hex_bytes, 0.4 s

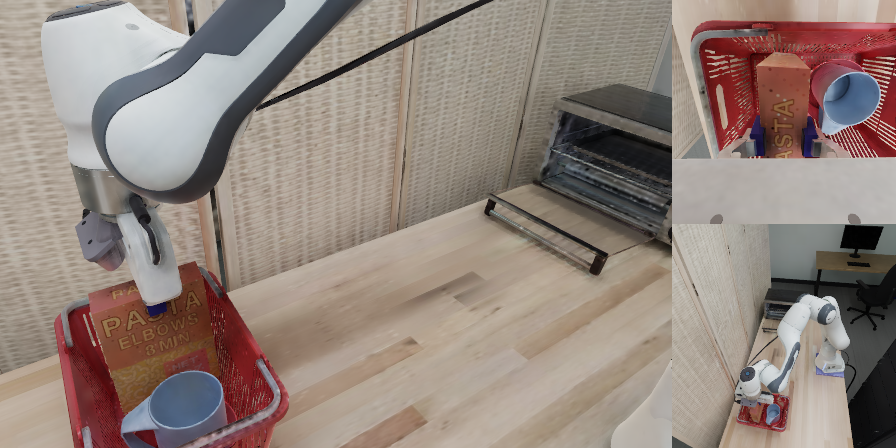R -207 369 459, 1 100 0, 51 -1 -86, 29. Camera 560, 0 51 86, 100 -1 0

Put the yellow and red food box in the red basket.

8018058EE800800800AB6
